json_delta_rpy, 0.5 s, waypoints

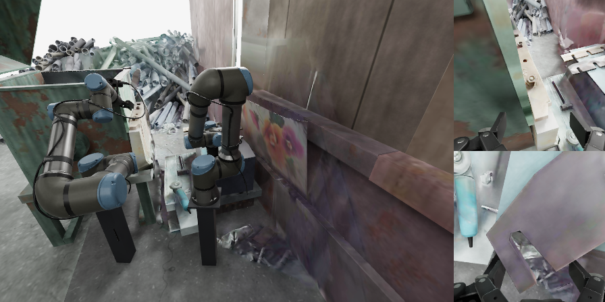R 305 -302 -9, 5 -6 -100, 52 -85 8, 88. L 259 198 406, 80 15 -59, 11 -99 -10, 87. Camera -829 -426 742, 88 3 -48, 4 -100 0

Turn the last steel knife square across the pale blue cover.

{"right": {"position": {"x": 4.7, "y": 12.5, "z": -0.6}, "rotation": {"roll": -0.1, "pitch": 0.2, "yaw": -1.3}}}
